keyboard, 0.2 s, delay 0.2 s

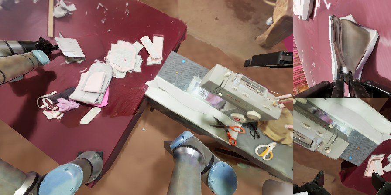R 350 282 193, -1 88 47, -100 -2 1, 88. L -590 612 530, 50 62 60, -56 76 -33, 9. Camera 699, 2 96 29, 100 -2 0

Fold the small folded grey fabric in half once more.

L> a2 s1 z14
